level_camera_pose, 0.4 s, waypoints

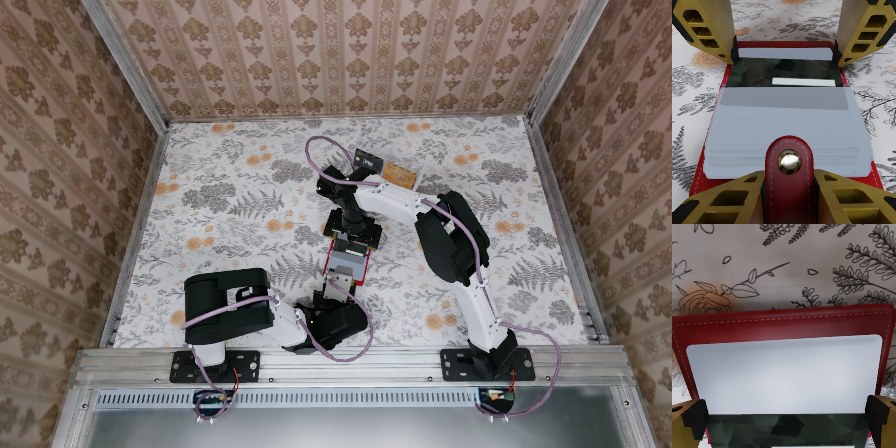R 12 927 473, -3 100 0, 96 3 -28, 84. L -16 936 363, 22 42 88, 97 2 -25, 21. Camera 954, -3 87 49, 100 3 0
R503732368497600500596503472084 L496734341522542588597502475021

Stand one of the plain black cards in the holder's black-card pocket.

R503731369497600500596503473078 L496734341522542588597502475000
